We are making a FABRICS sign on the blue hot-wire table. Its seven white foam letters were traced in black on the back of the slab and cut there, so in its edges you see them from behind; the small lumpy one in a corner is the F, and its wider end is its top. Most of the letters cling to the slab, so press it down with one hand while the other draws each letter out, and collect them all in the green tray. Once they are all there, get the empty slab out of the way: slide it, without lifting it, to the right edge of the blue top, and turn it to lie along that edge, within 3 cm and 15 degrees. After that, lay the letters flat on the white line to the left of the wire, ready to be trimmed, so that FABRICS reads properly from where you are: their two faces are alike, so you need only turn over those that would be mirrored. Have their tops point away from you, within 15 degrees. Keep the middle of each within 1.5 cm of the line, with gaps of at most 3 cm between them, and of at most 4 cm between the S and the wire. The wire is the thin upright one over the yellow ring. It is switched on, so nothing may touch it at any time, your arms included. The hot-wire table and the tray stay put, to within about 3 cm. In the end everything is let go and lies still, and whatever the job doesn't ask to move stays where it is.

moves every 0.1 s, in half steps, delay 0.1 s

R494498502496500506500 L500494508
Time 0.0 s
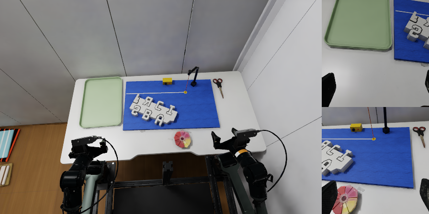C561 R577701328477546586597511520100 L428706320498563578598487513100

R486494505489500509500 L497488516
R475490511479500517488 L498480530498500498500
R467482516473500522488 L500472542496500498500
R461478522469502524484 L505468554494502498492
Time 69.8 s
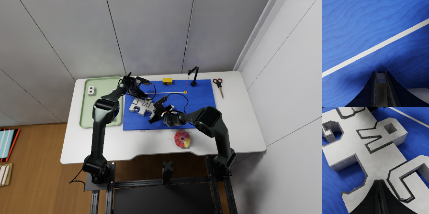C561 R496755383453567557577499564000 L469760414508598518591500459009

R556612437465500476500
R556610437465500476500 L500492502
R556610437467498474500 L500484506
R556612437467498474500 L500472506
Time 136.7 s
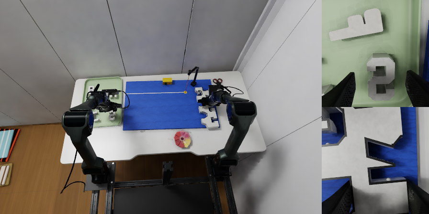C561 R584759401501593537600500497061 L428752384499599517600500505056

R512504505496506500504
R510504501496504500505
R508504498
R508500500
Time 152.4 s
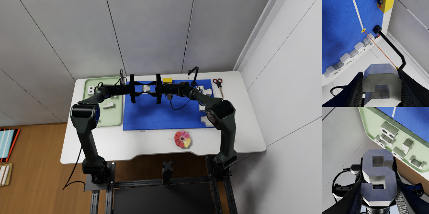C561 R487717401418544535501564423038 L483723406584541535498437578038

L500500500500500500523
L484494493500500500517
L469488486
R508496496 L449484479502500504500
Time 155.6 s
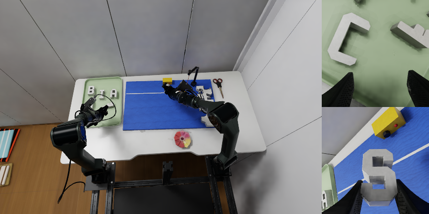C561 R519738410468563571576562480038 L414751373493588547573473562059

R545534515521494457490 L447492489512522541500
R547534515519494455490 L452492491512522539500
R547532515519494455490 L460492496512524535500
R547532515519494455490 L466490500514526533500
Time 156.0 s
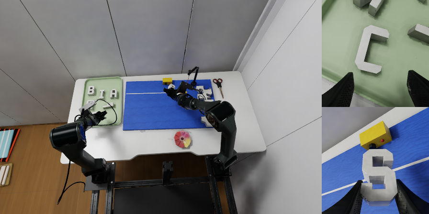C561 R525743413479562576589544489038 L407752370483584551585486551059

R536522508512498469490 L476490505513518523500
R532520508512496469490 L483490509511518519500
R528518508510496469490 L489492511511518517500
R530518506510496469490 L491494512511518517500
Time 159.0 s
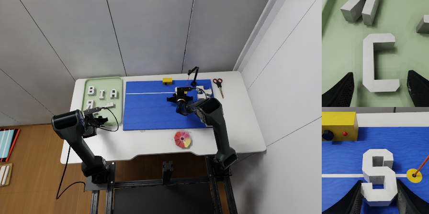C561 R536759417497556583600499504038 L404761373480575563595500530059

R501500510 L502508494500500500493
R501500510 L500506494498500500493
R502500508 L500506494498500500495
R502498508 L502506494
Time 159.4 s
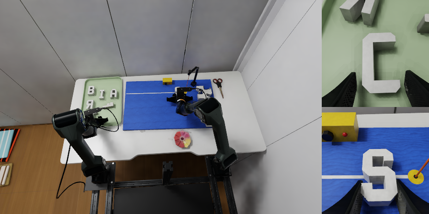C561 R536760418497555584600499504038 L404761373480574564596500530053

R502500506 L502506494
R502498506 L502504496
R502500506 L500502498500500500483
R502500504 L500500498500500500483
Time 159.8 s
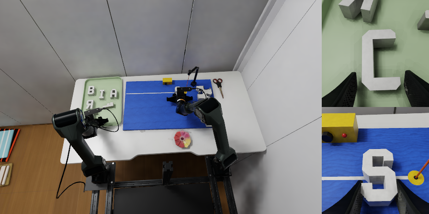C561 R536760418498555584600499503038 L404762373480575563596500529044

R500500502500500502514 L500498500500500500473
R498500500500500500510 L500496500500500500479
R498500500500498500506 L500480500500500500480
L500466500500500500480
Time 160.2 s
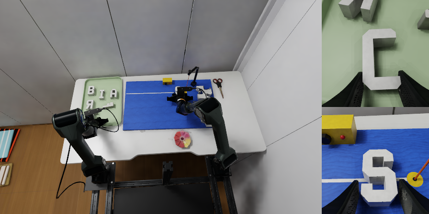C561 R536760419498554584600500503047 L404762373480575563596500529038

L500458500
L500462500
L500468500
L500472502
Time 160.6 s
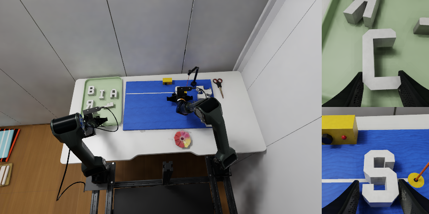C561 R536759419497554584600500504046 L404756372480576562596500529038

L498472504
L498472506
L498472508
L497472510
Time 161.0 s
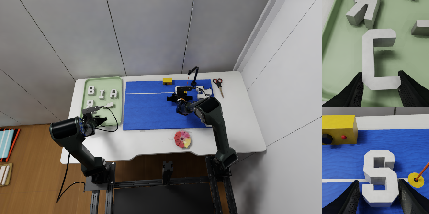C561 R536759419497554584600500504046 L404754371480576562596501530038

L497476510
L497482510
L497486510
L497486510
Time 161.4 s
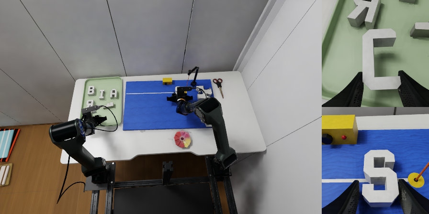C561 R536759419497554584600500504046 L404753371480576562596501530038

L497486510
L497486512
L498488508
L498494504
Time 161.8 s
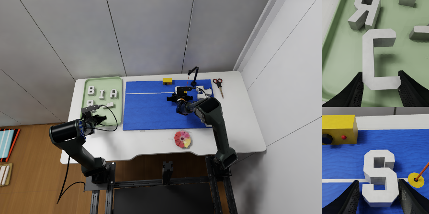C561 R536760419497554584600500504046 L404751372480575563595500530038

hold
hold
hold
R500484494 L516496507498504496490
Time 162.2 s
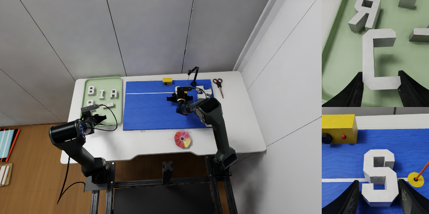C561 R536760419497554584600500504046 L404751372480575563596500530038

R501468488 L533492514496508494490
R499448480 L559490522495512490490
R499436476 L579488527495518490490
R499442478 L573490522495518490490
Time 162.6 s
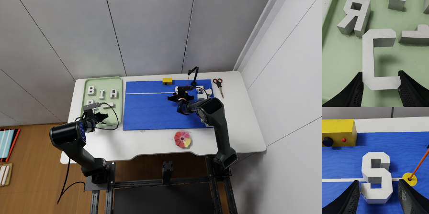C561 R537753417497555584600500503046 L411749376487577562597496525038

R500454466498498502500 L575492522494518492490
R503462456494496504500 L579494525492520494490
R505466446492496506500 L587492527492522494490
R502476462494496504500 L561496518494514496490
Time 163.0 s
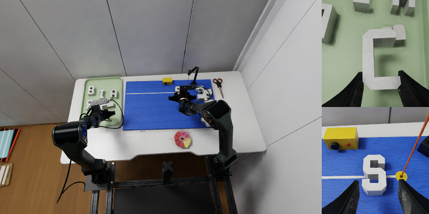C561 R538747410496556582600502504046 L423747380497579561599493514038

R510480465491494510500 L561498518494514498490
R520482461487490513500 L569500520492516498490
R527480454483488517500 L583500525490518497490
R522482465487492513500 L565506516490514497490
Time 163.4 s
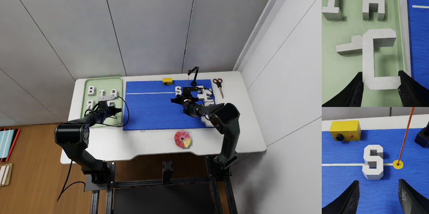C561 R541744404489561578599508508046 L433745385503580559600493505038

R524480461487492511500 L565508516490512497490
R531478452485492511500 L571510518490512497490
R541474442483492513500 L585508523490514499490
R531480456487494509500 L565508516492510500490
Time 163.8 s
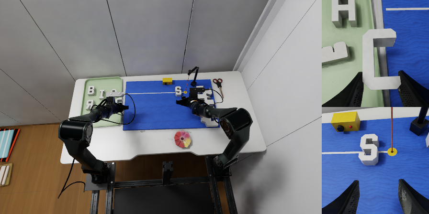C561 R547740396481567572598516511046 L444744389508582556600491498038

R533480454490496507500 L565508516492510502490
R537476448488496505500 L571510518492510504490
R548472439486498505500 L583508523492512504490
R535480452490498503500 L563510516494510504490
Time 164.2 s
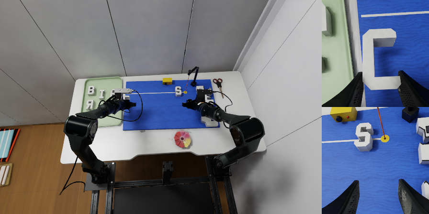C561 R554736388477571567597521510046 L456744393511584554599492493038

R535480450490498499500 L563510514494508504490
R539478446492498498500 L569512516494508504490
R548474437490500495500 L583510521494508506490
R537480452492502496500 L563510516496506506490
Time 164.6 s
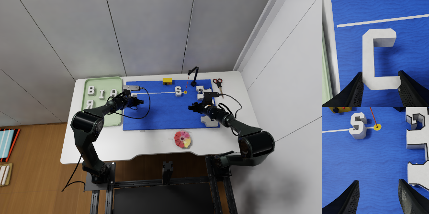C561 R561732379477574563597522510046 L467744397512585552599493489038

R537482452490502493500 L563512516496504506490
R541480450492504492500 L569512518498504506490
R547476443491504489500 L581512521498504506490
R537484456493502490500 L563512514498504504490
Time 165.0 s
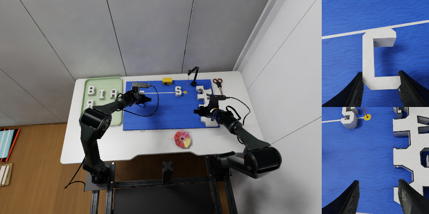C561 R567729371482578560598518507046 L478743402511585552599495487038

R532486460491502487500 L563512514498502504490
R532484460491502483500 L567514518500502506490
R537482456489502481500 L581512523502500506490
R528482470493500486500 L563512514
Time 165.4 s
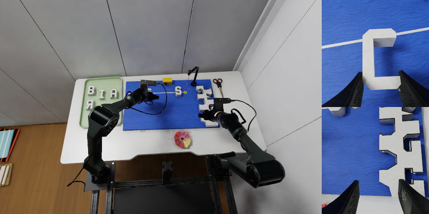C561 R573727363489583555599510504046 L489744406510584553599497486038

R519482481493498486500 L563514514502500504490
R513482487495498486500 L567514518502498504490
R515480487495498486500 L579514523504496504490
R511482491497498490500 L561514514
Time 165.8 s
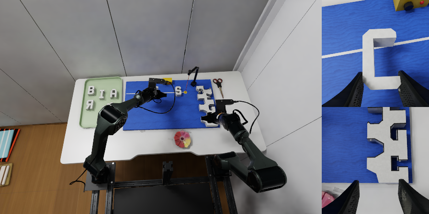C561 R577726359496586551600502505046 L500744411508583555599498488038

R502486496 L561516514506496504490
R498488502 L567516518508492502490
R496488506 L569516520508492502490
R496488508 L575518518510488501490
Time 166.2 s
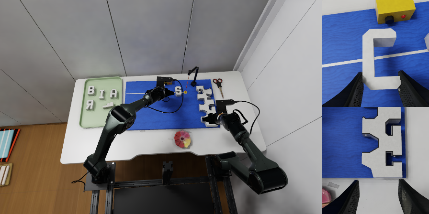C561 R578726358498587549600499505046 L510745415506580560600499492038

R496488508 L571520518512484501490
R496490506 L551518511508486500490
R498494504 L534530504506490502490
R498498500 L522538501504492502490
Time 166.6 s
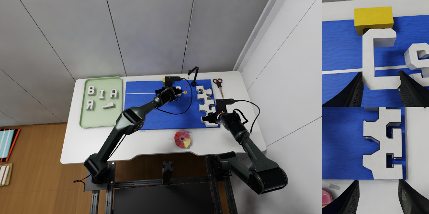C561 R578724359498586550600499506046 L520747418502576565600498499038

L514534501502494502490
L508538496
L506536494
L504536494
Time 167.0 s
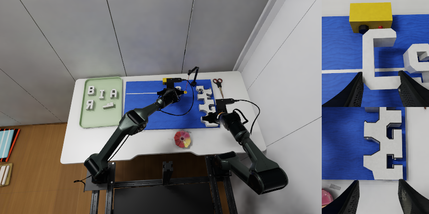C561 R577724359498586550600499506046 L521751419500576566600498503038

L506534494
L508526494
L510526493
L508528492
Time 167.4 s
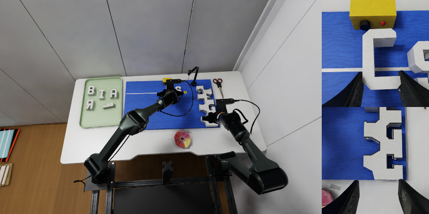C561 R577724359498586550600499506046 L521754419499575566600498503038

L508532492
L508530492
L509528490
L507524490
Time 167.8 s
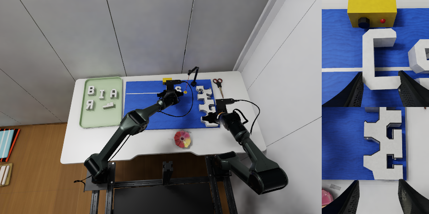C561 R577724359498586550600499506046 L521756419499575566600498503038

L507520490
L509520490
L509518490
L509518490
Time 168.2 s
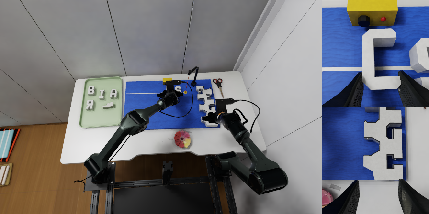C561 R577724359498586550600499506046 L521757419499575566600498503038

L506514492500504502514
L504510494500502502510
L502504498500502502507
hold
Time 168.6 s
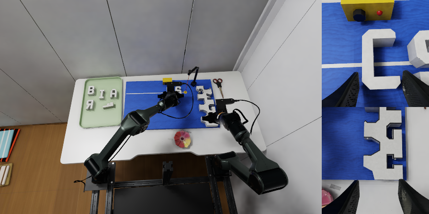C561 R577724359498586550600499506046 L522759418500575566600499501047

hold
hold
hold
L498482500
L498464500
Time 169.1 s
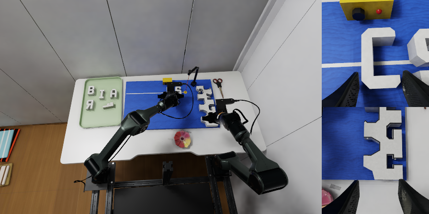C561 R577724359498586550600499506046 L522759418500575566600500501047

L494440500
L490418499
L462422500498496498500
L434438498496494498500
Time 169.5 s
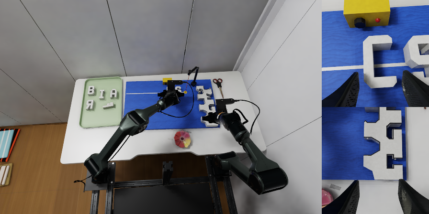C561 R577724359498586550600499506046 L521750417500575566600501499047

L442466499496494498500
L432482504496494498500
L424486501496496496500
L418484499496496496500
